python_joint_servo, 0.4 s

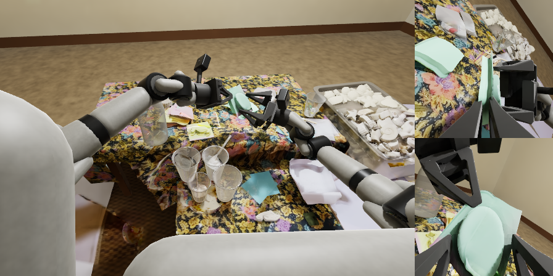R joints -16 31 -23 -75 29 -43 -52, 586 -86 240, 38 91 16, 83 -41 38, 61. L joints -35 33 -38 -98 85 35 -3, 589 -29 265, 43 -81 -38, -52 -57 63, 6. Torso joints 113. Base. Camera 64 57 631, 69 -3 -72, -3 -100 1
right.servo_j([-0.274, 0.538, -0.406, -1.308, 0.509, -0.749, -0.903])
right.gripper.move(0.061)
left.servo_j([-0.610, 0.573, -0.655, -1.712, 1.484, 0.613, -0.053])
left.gripper.move(0.006)
torso.move(0.113)
base.move(0.000, 0.000, 0.000)

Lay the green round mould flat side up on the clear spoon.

right.servo_j([-0.234, 0.637, -0.404, -1.364, 0.572, -0.758, -0.919])
left.servo_j([-0.625, 0.574, -0.673, -1.712, 1.407, 0.613, -0.094])
left.gripper.move(0.001)
base.move(0.000, 0.000, 0.001)
